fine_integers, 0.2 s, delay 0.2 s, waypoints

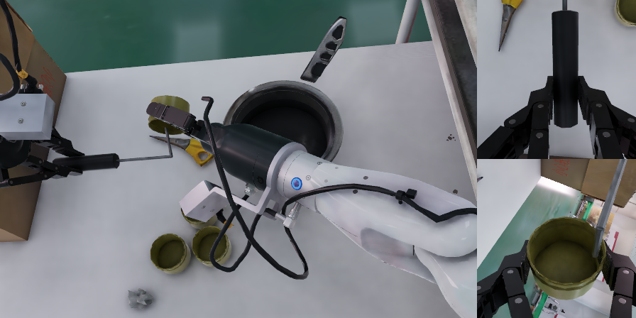R 485 221 183, 51 81 -28, -12 39 91, 61. L 395 347 198, 17 -27 -95, -98 -8 -16, 22. Camera 149 -2 701, 44 17 -88, 8 -99 -15
48535,22098,18286,2761,21531,14785,6062,39531,34690,19849,21969,-20801,4867,2191

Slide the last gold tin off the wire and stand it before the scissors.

47933,24633,17072,3165,24702,14634,4964,37909,35330,19410,21985,-20866,4910,1106
